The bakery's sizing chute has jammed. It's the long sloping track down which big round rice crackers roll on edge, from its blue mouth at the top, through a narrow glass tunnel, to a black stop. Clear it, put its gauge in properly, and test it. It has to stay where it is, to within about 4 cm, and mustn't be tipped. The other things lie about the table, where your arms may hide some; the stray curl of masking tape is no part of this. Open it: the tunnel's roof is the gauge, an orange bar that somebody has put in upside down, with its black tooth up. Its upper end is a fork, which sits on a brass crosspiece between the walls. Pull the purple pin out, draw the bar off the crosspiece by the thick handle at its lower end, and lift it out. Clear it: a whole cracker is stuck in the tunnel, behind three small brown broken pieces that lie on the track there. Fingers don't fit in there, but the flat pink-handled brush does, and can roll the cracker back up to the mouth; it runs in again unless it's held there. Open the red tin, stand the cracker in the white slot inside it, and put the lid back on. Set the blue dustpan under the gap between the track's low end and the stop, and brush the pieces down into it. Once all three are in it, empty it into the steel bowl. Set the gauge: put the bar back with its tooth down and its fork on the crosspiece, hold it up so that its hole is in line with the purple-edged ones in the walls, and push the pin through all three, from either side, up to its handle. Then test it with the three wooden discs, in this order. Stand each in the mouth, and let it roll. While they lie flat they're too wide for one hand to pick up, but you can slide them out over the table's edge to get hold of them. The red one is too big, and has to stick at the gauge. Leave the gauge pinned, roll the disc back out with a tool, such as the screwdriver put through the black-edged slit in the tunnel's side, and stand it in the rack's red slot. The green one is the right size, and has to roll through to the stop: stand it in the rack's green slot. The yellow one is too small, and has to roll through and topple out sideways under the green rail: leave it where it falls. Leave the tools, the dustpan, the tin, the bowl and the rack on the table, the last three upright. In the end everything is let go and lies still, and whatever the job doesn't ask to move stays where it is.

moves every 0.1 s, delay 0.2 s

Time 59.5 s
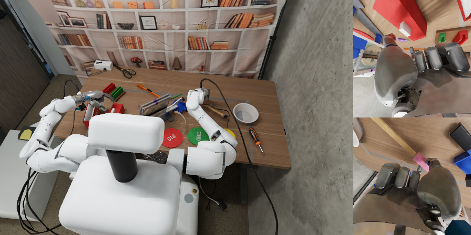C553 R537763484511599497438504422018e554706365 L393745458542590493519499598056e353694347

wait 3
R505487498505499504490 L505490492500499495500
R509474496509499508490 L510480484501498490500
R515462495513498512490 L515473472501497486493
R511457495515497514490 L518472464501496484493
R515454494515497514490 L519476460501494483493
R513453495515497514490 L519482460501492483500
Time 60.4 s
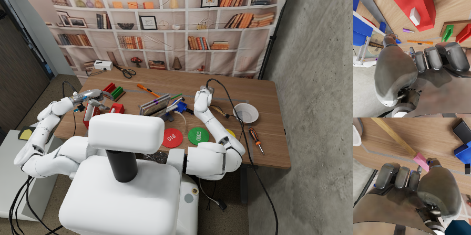C553 R541750482496599512439507421018e562708355 L399731451559581499514491599052e352694336

R514455497514497512490 L517488463501490485495
R512459498513497511490 L516491466501489487500
R510469498509498508490 L512495473500491491500
R509470499509498508490 L511496475501490492500
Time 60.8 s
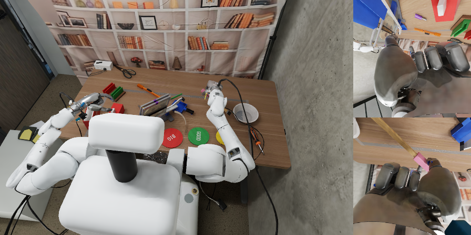C553 R544734481476593529442511419018e568709343 L406723439574567510499486599045e354697316

R506465500511497510490 L512493476502488492500
R507468500510497509490 L512494477501489493500
R506468501509497509490 L511495478501488495495
R503466502509496510490 L510495479502486496495
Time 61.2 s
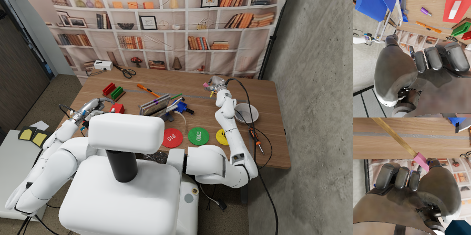C553 R546721481464585539444514418018e570710337 L411720430578559523483485597045e361699299

R504469502509497508490 L511496479501488495500
R502469503509497509490 L511499479500488496500
R497467504508496511490 L511499479501486497500
R498468504508496509490 L512499480501487496500
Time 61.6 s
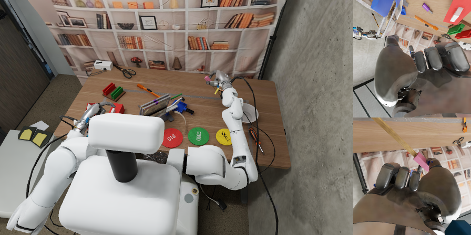C553 R546709481451574546447517417018e569711336 L414717424574555538466483592040e371698284

R495466506508497510490 L511501481500487496500
R491465507507497512490 L510502481499486498500
R489467506506497511490e496500510 L511502481499487498500
R486468505505498512490e493502509 L511503481500487498500
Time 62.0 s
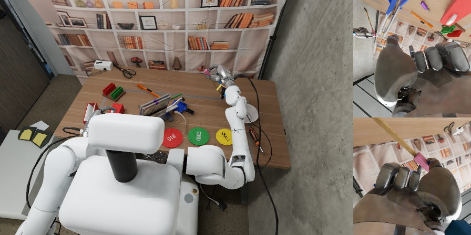C553 R542696483438561549449516416018e567712338 L419717417567553552449482584040e383696272

R481470505504499515490 L511505482500486498500
R482476504503499513490 L509505485499489497500
R482479501501502513490 L506511490499493498500
R479480500500504517490 L503519494500494499500
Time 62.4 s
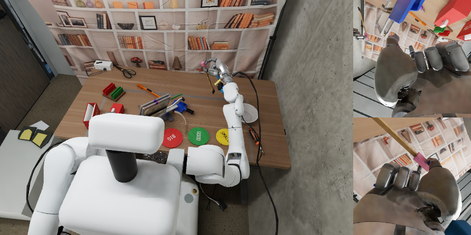C553 R536686485427546550448511415018e561715341 L423718411558551563435483574040e395692264

R474482496499505519490 L502527498500496499500
R476489494498507519490 L502529501
R479492492497508518490 L501517502
R480494491497508517490 L502506502
